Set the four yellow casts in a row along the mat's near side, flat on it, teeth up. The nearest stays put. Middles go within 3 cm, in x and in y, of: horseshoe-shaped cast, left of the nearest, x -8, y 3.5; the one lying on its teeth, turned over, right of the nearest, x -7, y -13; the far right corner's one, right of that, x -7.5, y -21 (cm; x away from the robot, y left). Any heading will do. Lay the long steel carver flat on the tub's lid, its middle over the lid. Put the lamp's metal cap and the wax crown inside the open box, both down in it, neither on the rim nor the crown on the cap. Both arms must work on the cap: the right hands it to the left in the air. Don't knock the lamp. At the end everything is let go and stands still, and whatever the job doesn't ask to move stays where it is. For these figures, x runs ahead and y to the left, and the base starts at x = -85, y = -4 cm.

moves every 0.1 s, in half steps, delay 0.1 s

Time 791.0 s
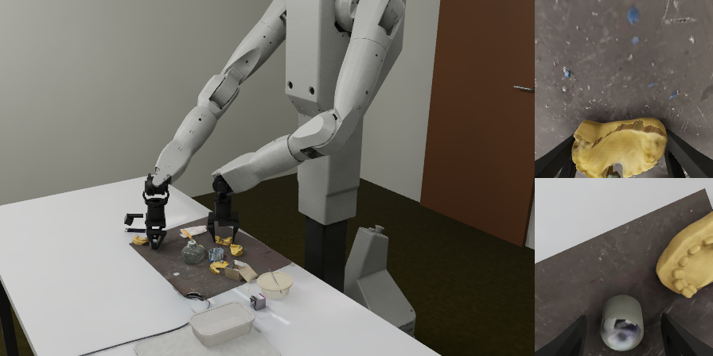C520 R403724692491600498479500598057e463607763 L462724701500600499600500505063e548616661 E500557

R498494499 L502506501
R498494499 L504506501
R500500500 L500500500
R500500500
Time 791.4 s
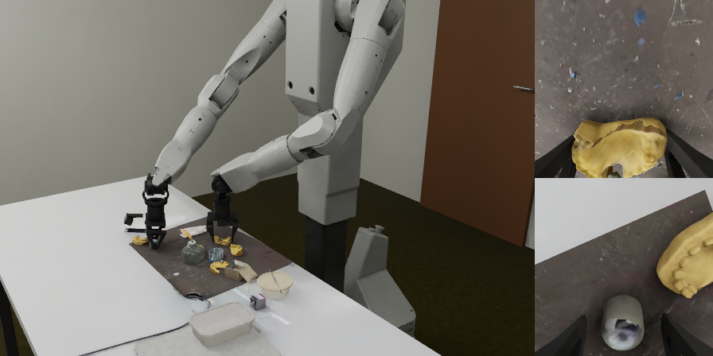C520 R403723692491600498478500598057e463607763 L461724701500600499600500505063e548617662 E500557

hold
hold
hold
hold
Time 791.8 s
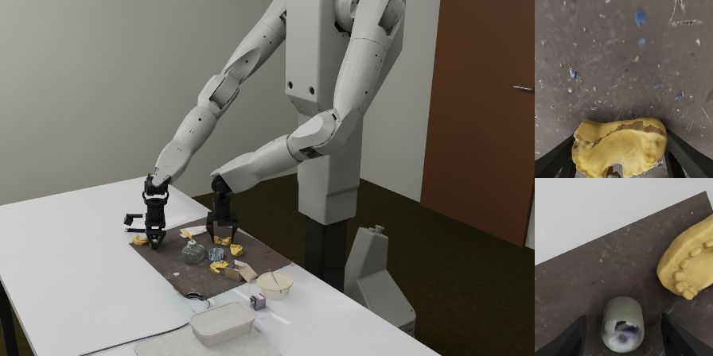C520 R403724692491600498478500598057e463607762 L461724701500600499600500505063e548617662 E500557

hold
hold
R500498500500500500461 L500500500500500500514
R500498500500500500461 L500500500500500500514
R500496500500500500474 L501500498500500500511
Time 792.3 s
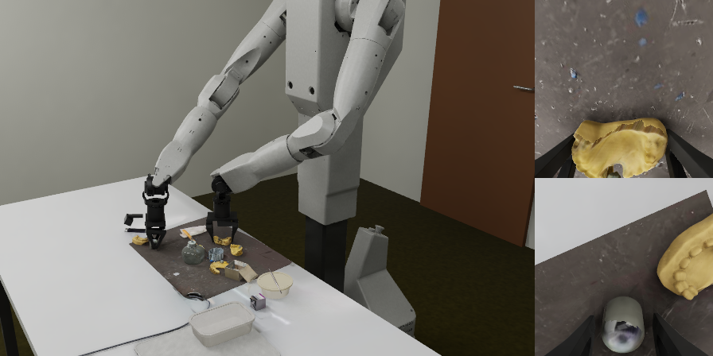C520 R403724692491600498478500598037e463607762 L461724701499600499600501505069e548617662 E500557

R500496500500500500490 L503498502
R500496500500500500490 L502496501
R500496500500500500490 L502496501
R504468501494500498490 L500480500
R511442502487498494490 L502466501
R520434506475496490490 L498452503
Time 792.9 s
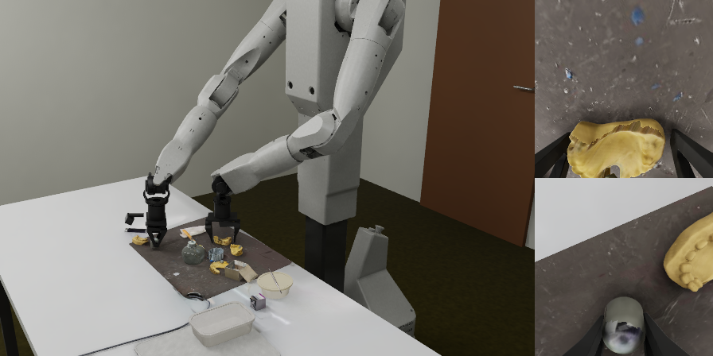C520 R405720690492600496477503597029e462607767 L462724701500600499600500505074e548616661 E500557

R525446524472496488490 L494450498503500502500
R536462532469496486490 L492448490519496508479
R546476532470494484490 L496448485531492511479
R546480524471494485490 L504456473534488514488
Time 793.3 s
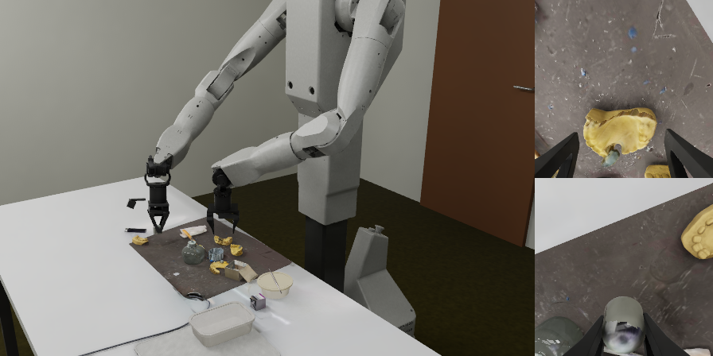C520 R409709690500597474475525593029e457607788 L461715703498600509600502507058e552615656 E500557

R543476515468494486490 L512466472534488511500
R540472508468494486490 L518472484535490509500
R537474513470494487490 L515472488537492510500
R537476513468494486490 L510470490535492512500
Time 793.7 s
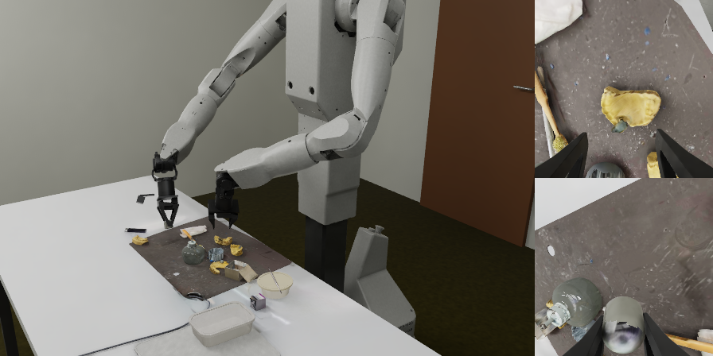C520 R418704691512587453475549584029e458608802 L461708698488594533598507516052e562615649 E500557

R535478516468494486490 L504468483535490512500
R538484519471494485490 L505470482535490512500
R538482516471494485490 L508472484535490512500
R539478510470494487490 L510476482535490512500
